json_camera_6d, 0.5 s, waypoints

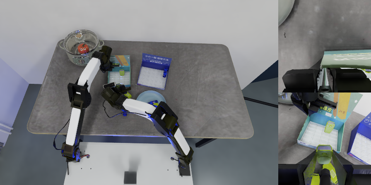R -128 -35 1017, -2 -48 87, 95 -28 -14, 31. L -213 -159 1126, -1 14 99, 100 -1 2, 2. Camera 981, 2 -47 -88
{"right": {"position": [-0.128, -0.035, 1.017], "rotation": [-0.314, -0.827, -0.466, 0.949, -0.284, -0.136], "gripper": 0.031}, "left": {"position": [-0.213, -0.159, 1.126], "rotation": [-0.013, -0.990, 0.144, 1.000, -0.010, 0.016], "gripper": 0.002}}

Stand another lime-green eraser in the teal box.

{"right": {"position": [-0.152, -0.099, 1.063], "rotation": [-0.005, -0.791, -0.611, 0.999, -0.024, 0.022], "gripper": 0.018}, "left": {"position": [-0.212, -0.159, 1.126], "rotation": [-0.013, -0.990, 0.143, 1.000, -0.010, 0.017], "gripper": 0.000}}
